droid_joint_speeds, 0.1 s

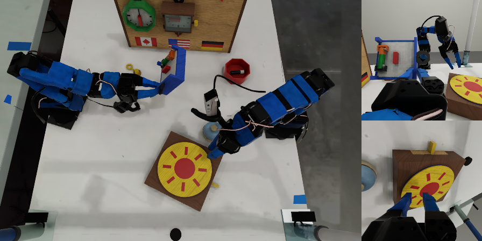R joints -29 -23 27 53 46, -133 -112 104, -29 46 -84, -91 14 39, 17. L joints -14 -23 63 -40 -88, -3 35 150, 2 -100 -1, -100 -2 -1, 6. Camera -258 -45 623, 37 2 -93, 7 -100 0

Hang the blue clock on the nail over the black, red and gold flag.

[0.97, -1.29, 1.03, -0.89, 1.15, 0.84, 0.01, 0.00, -0.02, 0.01, 0.00, 1.00]
